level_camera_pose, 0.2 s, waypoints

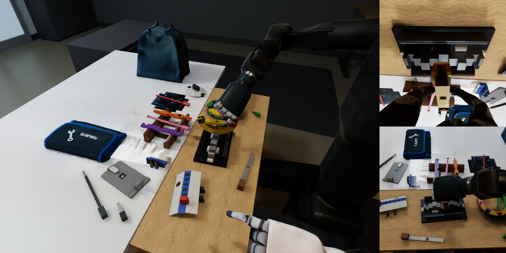R 107 461 579, -47 87 12, -25 -1 -97, 18, tips 9 93 176, 9 132 187, -6 89 119, -24 94 123, -44 99 121. L 103 419 224, -61 49 62, -70 -70 -14, 62, tips -14 89 177, -13 171 180, 3 103 116, 23 104 115, 41 111 118. Camera 570, 0 63 77, 100 0 0
R527615395453587512475499403018t500500500i500500500m500500500r500500500l500500500 L526605306439549562430430486062t500500500i500500500m500500500r500500500l500500500

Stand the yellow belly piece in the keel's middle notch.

R526617395452587512474499404000 L526605305439549562429431486067
